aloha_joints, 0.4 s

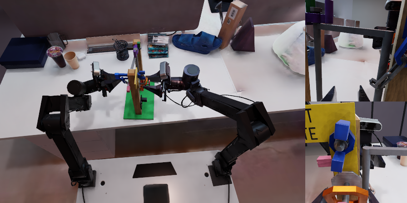R joints 24 88 53 38 -58 2, 313 11 267, 12 99 2, 99 -12 -1, 39. L joints -2 109 51 90 76 -38, 381 129 232, 19 -97 14, -98 -18 13, 22. Camera -145 8 863, 52 -3 -85, -8 -100 -2
[-0.032, 1.898, 0.893, 1.579, 1.319, -0.662, 0.25, 0.422, 1.536, 0.930, 0.668, -1.007, 0.031, 0.44]

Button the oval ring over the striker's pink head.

[-0.032, 1.898, 0.893, 1.579, 1.319, -0.662, 0.25, 0.445, 1.520, 1.071, 0.207, -0.978, -0.226, 0.00]
